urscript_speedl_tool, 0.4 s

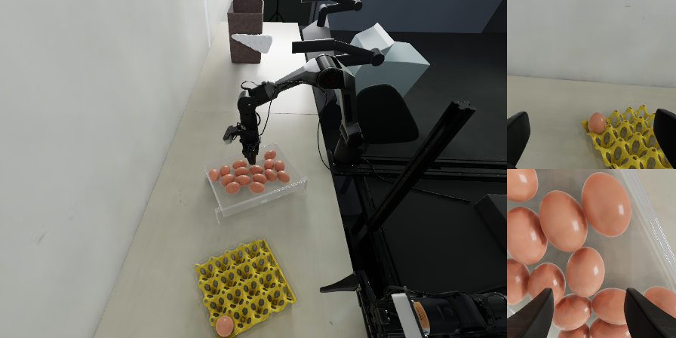R 1 644 637, 11 99 -13, 18 11 98, 53. L 149 512 83, -99 12 -3, -4 -5 100, 98. Camera 736, 0 75 67, 100 0 0

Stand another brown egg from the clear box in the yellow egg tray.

speedl(in_tool([-0.001, -0.002, 0.000, 0.00, 0.00, 0.00]), a=5) # right
rq_move(114) # right
speedl(in_tool([0.000, 0.000, 0.000, 0.00, 0.00, 0.00]), a=5) # left
rq_move(0) # left
